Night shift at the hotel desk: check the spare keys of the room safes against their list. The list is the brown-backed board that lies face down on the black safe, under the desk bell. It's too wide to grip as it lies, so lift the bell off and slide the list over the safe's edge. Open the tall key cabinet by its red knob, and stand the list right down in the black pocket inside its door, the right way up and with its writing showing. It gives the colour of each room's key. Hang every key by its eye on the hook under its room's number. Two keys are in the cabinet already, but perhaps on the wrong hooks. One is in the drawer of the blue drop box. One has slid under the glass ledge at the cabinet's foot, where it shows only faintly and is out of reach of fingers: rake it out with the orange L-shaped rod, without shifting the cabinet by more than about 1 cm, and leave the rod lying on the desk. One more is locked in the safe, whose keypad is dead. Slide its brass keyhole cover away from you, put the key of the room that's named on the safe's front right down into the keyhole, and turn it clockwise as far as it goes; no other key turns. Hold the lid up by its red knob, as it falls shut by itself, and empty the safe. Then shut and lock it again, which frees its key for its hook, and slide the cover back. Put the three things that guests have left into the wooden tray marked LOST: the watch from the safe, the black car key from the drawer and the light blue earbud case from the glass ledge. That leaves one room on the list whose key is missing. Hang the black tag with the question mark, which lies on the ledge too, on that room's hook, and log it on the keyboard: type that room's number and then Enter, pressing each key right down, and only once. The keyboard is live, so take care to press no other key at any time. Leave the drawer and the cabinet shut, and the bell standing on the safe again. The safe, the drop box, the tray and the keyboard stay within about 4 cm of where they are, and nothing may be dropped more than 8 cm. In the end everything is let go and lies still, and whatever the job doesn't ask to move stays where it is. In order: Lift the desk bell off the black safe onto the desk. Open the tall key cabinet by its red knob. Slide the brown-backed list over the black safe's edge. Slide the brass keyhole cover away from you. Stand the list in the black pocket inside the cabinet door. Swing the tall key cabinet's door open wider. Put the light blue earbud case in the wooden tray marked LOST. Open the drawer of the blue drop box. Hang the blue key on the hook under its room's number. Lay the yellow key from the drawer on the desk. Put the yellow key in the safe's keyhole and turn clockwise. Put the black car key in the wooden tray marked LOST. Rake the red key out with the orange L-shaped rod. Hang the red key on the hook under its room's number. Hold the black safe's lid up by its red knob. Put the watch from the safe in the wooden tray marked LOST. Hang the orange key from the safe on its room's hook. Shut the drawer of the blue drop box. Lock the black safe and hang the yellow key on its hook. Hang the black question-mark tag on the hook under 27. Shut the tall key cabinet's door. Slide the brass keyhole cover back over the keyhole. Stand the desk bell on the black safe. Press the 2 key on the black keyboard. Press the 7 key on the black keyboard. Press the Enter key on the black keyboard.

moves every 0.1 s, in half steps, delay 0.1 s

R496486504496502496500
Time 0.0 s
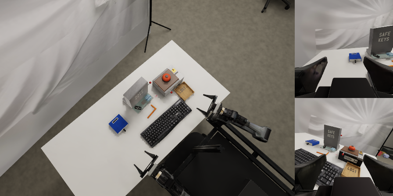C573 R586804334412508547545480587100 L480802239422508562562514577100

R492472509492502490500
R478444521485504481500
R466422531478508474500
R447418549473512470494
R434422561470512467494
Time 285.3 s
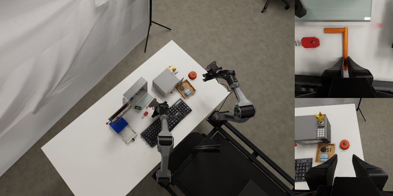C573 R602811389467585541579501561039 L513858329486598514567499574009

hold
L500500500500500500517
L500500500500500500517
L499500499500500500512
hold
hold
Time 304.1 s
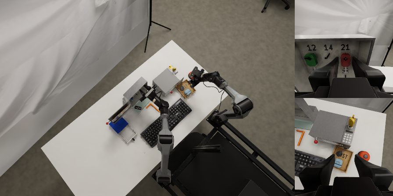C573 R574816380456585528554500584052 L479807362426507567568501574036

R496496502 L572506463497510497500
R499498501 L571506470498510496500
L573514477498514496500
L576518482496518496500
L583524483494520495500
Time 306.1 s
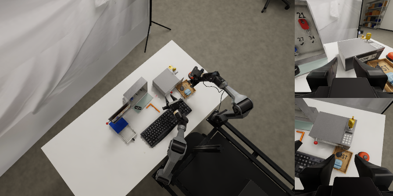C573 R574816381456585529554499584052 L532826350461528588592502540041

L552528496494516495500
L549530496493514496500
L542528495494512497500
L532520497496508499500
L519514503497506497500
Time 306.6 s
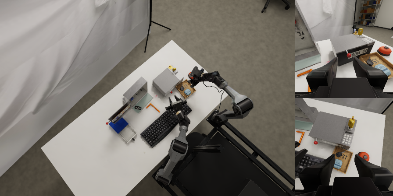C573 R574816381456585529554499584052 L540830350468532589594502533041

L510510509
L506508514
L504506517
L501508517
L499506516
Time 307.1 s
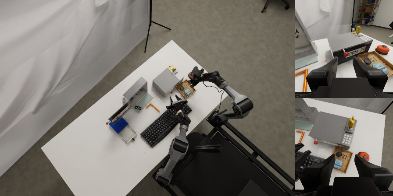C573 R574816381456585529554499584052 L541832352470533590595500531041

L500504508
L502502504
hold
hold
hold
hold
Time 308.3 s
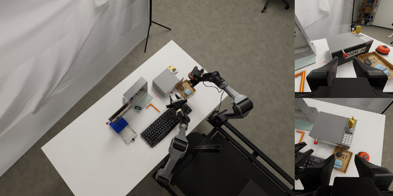C573 R574816381456585529554499584052 L541833354471533590595500531041

L492508520
L494508522
L494508522
L495508517
L496506513
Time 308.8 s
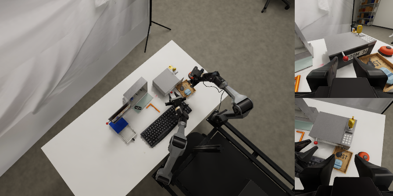C573 R574816381456585529554499584052 L540836359471533590595500531041

L496504513
L496504513
L496504513
L498504509
L499502504
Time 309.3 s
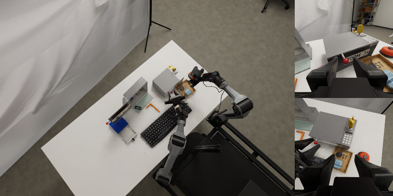C573 R574816381456585529554499584052 L539837362471533590595501530041

hold
L499502501
hold
hold
hold
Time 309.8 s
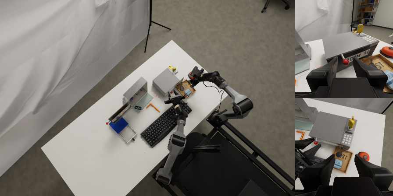C573 R574816381456585529554499584052 L539837363471533590595501530041

hold
L497500500501498499495
L497500500501498499495
L499500499501498499490
L499500499500500500490
L500498500500500500490
L499498499500500500490
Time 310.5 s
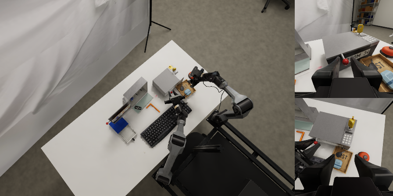C573 R574816381456585529554499584052 L539837363471533590595501530028

L500498500500500500490
L500500500500500500490
L500500500500500500491
L499498499500500500492
L499498499500500500495
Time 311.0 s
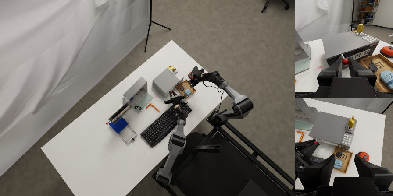C573 R574816381456585529554499584052 L539837363472533590595501530017

L499500499500500500495
L499500499500500500505
L499498501
L497500500
hold
L500486500504500496507
L500474500507502493500
L499462501509504490500
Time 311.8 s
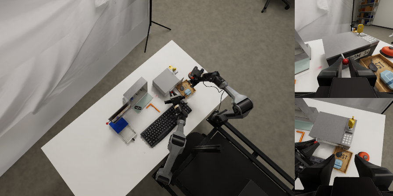C573 R574816381456585529554499584052 L539837363472533590595500530017

L497452500514506488500
L496446502514506488500
L496442504515506487500
L493442507514506488500
L492442509515508489500
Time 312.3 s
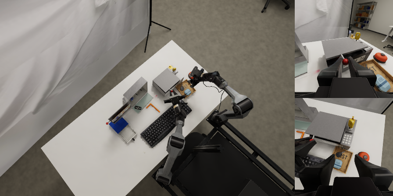C573 R574816381456585529554499584052 L539830363478530593596490526017

L489440512516508488500
L488438513516508488500
L485434516516508488500
L483432519517508491500
L481432521517508491500
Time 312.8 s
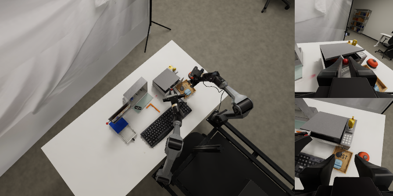C573 R574816381456585529554499584052 L538822364486526596595476520017

L478430524518508492500
L477432525518508492500
L474432528518508492500
L472432531518508492507
L473436532517508491500
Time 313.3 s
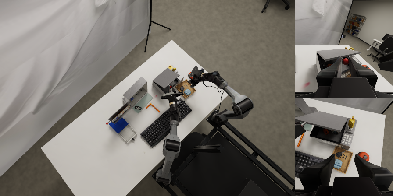C573 R574816381456585529554499584052 L535813367494520598593465513019

L475446531515510492500
L476456529511510491500
L479462529511510491500
L477462531512510490500
L477466531511512488500
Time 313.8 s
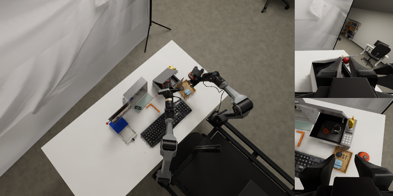C573 R574816381456585529554499584052 L530803372500512599589455505020

L480470531511512488507
L480472531508512488500
L480474531508512488500
L484480529505512488500
L488486525507510490500
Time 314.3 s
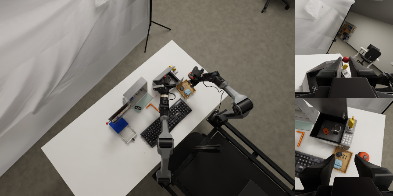C573 R574816381456585529554499584052 L524797378508505600584446496020

L492490520505510491500
L497492516503508494500
L498494514503508494500
L499494516504506496500
L498494517505506494500
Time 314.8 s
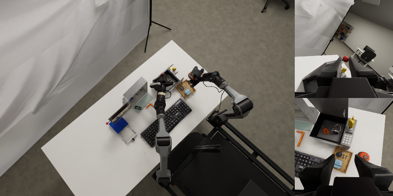C573 R574816381456585529554499584052 L521795382512503599581441492019

L498494514504506496500
L503498508503506497500
L509500505
L510502504503502500507
L509502505
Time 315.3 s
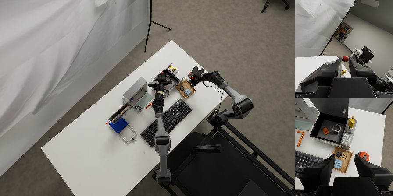C573 R574816381456585529554499584052 L519793383514501599579439490017

L507504504
L507504504
L507504504
L507504504
L507504504
L507504504
L507504504
L507504504
L507504504
R497494503498504496500 L507504504
R493488505498508493500 L507504504
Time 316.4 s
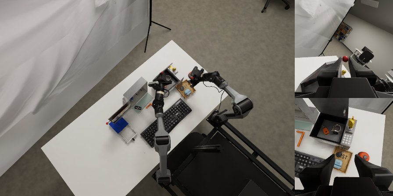C573 R573815381455585529554499584052 L519793383514501599579439490017

R492480512498520487505 L507504504
R497476516498528482505 L507504504
R497476524501536482500 L507504504
R499478531505540483500 L507504504
R493486537511542485500 L507504504
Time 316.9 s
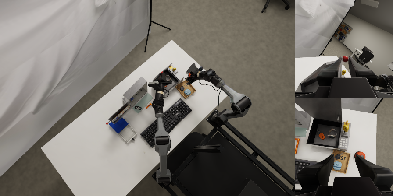C573 R570810385467587536566494575056 L519793383514501599579439490017

R488490540515544489500 L507504504
R472504542521540498500 L507504504
R461514543526538502500 L507504504
R445528534526528507500 L507504504
R433536523523518510500 L507504504
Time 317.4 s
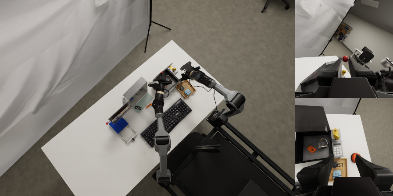C573 R564811392483583553583483553056 L519793383514501599579439490017

R436540514520510513500 L507504504
R439550499513502512500 L507504504
R443558489509496511500 L507504504
R445558483505494510500 L507502504
R452554478503492508500 L507504504
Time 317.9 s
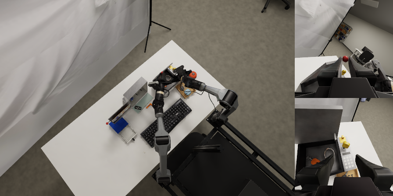C573 R549821393477574563587486547056 L519793383514501599579439490017

R464546478500492506500 L507504504
R473538479499492504500 L507504504
R481532483500494503500 L507504504
R487528485 L507504504
R494524489500496500500 L507504504
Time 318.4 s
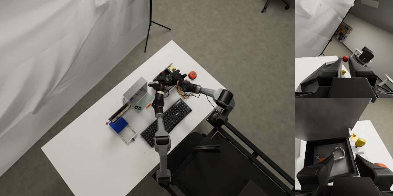C573 R542827389471573562586491551056 L519793383514501599579439490017

R495520490 L507504504
R497520492 L507504504
R498520490499496499500 L507504504
R498520490 L507504504
R497520489 L507504504
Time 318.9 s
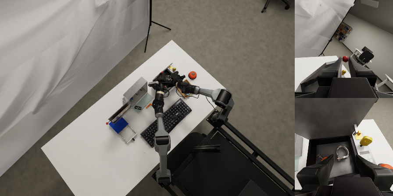C573 R540830387469573561585493552056 L519793383514501599579439490017

R500518492 L507504504
R504514496 L507504504
R507510498 L507504504
R507508498 L507504504
R507508498 L507504504
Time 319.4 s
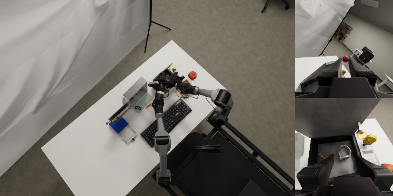C573 R539831386468573560584493553056 L519793383514501599579439490017

R507508498 L507504504
R507508498 L507504504
R504504498 L507504504
L507504504
L507504504
L507504504
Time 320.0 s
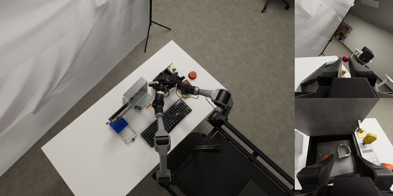C573 R539832386469573560584492554056 L519793383514501599579439490017

L507504504
L507504504
R497510506497504503500 L507504504
R492518512495508506500 L507504504
R487526520493512510500 L507504504
R479528527492514515500 L507504504
R480512525496510513500 L507504504
R481508524499506510500 L507504504
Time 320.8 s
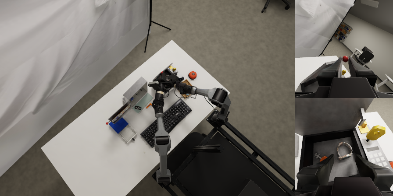C573 R538838387471575559587496548056 L519793383514501599579439490017

R481508524500502508500 L507504504
R484504521500502506500 L507504504
R487504520 L507504504
R487502520 L507502504
R487502520 L507504504
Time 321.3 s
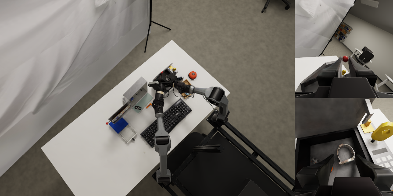C573 R536842390470575559588498547056 L519793383514501599579439490017

R488498516 L507504504
R488498516502500507500 L507504504
R488498516502500507500 L507504504
R488498516 L507504504
R489496515 L507504504
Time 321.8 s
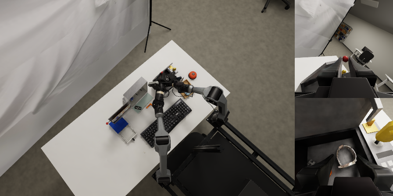C573 R535844392470575559588499547056 L519793383514501599579439490017

R491494513 L507504504
R492492512 L507504504
R492490512 L507504504
R493490510 L507504504
R493490510 L507504504
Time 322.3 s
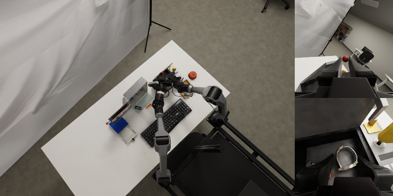C573 R535845392469575559588499547056 L519793383514501599579439490017

R496492507501500501495 L507504504
R497496506501500501495 L507504504
R499498501500500500491 L507504504
R500500500500500500491 L507504504
R500500500500500500491 L507504504
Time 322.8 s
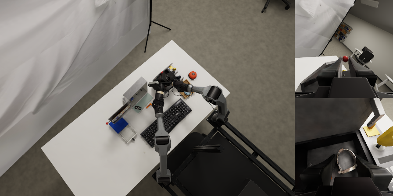C573 R534844394469574559588500547048 L519793383514501599579439490017

R500500500500500500491 L507504504
R500500500500500500495 L507504504
R500500500500500500495 L507504504
R500500500500500500495 L507504504
R500500500500500500506 L507504504
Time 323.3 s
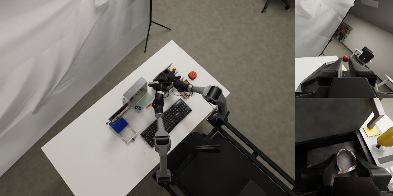C573 R534844394469574559588500547047 L519793383514501599579439490017

L507504504
L507504504
L507504504
L507504504
L507504504
L507504504
L507504504
L507504504
L507504504
L507504504
L507504504
R501484496 L507504504
R502470491 L507504504
R506450487 L507504504
R506434484 L507502504
